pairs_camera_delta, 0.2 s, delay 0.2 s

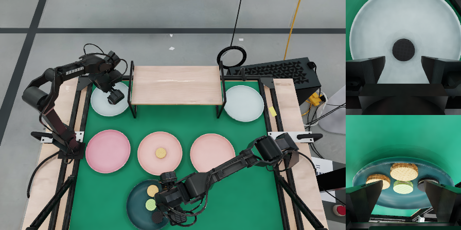R -29 340 909, -44 46 77, 25 89 -39, 64. L -299 -94 1092, 0 43 90, -69 -65 31, 58. Camera 1018, 0 -41 -91

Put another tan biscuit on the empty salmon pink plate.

R: position x=-1 y=+6 z=+12 rotation rx=+0.1 ry=-0.2 rz=+0.0 grip=-1 | L: position x=+0 y=+0 z=+0 grip=+1
